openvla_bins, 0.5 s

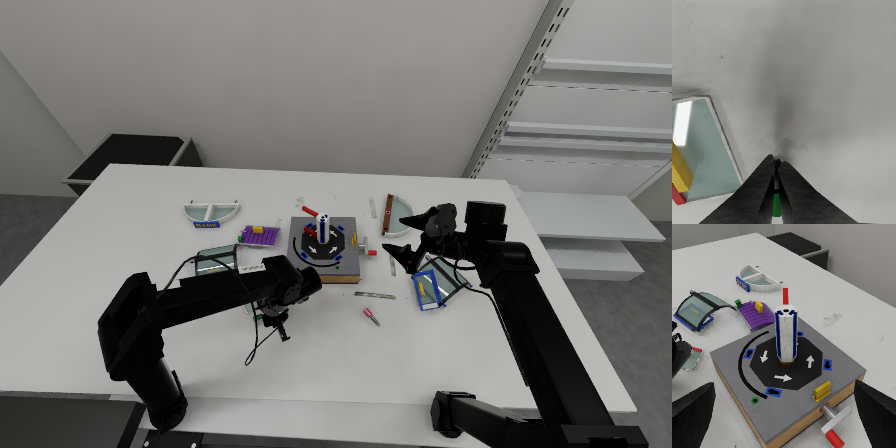R 135 22 621, -78 -17 61, 57 -61 55, 87. L -182 237 723, -35 50 79, 42 84 -34, 5. Camera 739, 3 -64 -77

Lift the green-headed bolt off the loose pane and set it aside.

128 128 128 128 128 128 254 128 133 134 128 128 128 0
